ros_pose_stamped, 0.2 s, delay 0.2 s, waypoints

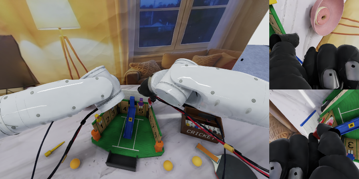R 531 -76 220, 6 -21 -98, -98 -20 -2, 12, tips -50 -119 188, -40 -138 195, -50 -116 104, -25 -109 113, -14 -106 107. L 546 132 221, 10 39 -92, 99 -4 9, 30, tips -22 118 209, -9 146 209, -23 116 122, -2 109 119, 11 106 111. Camera 164 -9 619, 72 1 -69, 0 -100 -2
right_pose: {position: {x: 0.5308, y: -0.0758, z: 0.2202}, orientation: {x: 0.770, y: -0.628, z: 0.092, w: 0.063}}
right_gripper: {position: 0.0121}
right_thumb: {thumb_x: -0.0497, thumb_y: -0.1185, thumb_z: 0.1882}
right_index: {index_x: -0.0396, index_y: -0.1379, index_z: 0.1948}
right_middle: {middle_x: -0.0499, middle_y: -0.1160, middle_z: 0.1038}
right_ring: {ring_x: -0.0255, ring_y: -0.1088, ring_z: 0.1129}
right_little: {little_x: -0.0141, little_y: -0.1065, little_z: 0.1074}
left_pose: {position: {x: 0.5456, y: 0.1320, z: 0.2205}, orientation: {x: -0.699, y: -0.685, z: -0.175, w: 0.105}}
left_gripper: {position: 0.0297}
left_thumb: {thumb_x: -0.0221, thumb_y: 0.1184, thumb_z: 0.2085}
left_index: {index_x: -0.0092, index_y: 0.1458, index_z: 0.2086}
left_middle: {middle_x: -0.0233, middle_y: 0.1164, middle_z: 0.1218}
left_ring: {ring_x: -0.0024, ring_y: 0.1095, ring_z: 0.1193}
left_little: {little_x: 0.0112, little_y: 0.1061, little_z: 0.1114}

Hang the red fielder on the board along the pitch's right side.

right_pose: {position: {x: 0.5276, y: -0.0792, z: 0.1954}, orientation: {x: 0.770, y: -0.629, z: 0.090, w: 0.065}}
right_gripper: {position: 0.0000}
right_thumb: {thumb_x: -0.0498, thumb_y: -0.1185, thumb_z: 0.1882}
right_index: {index_x: -0.0397, index_y: -0.1380, index_z: 0.1948}
left_pose: {position: {x: 0.5457, y: 0.1321, z: 0.2207}, orientation: {x: -0.700, y: -0.685, z: -0.173, w: 0.106}}
left_gripper: {position: 0.0315}
left_thumb: {thumb_x: -0.0215, thumb_y: 0.1186, thumb_z: 0.2084}
left_index: {index_x: -0.0088, index_y: 0.1450, index_z: 0.2081}
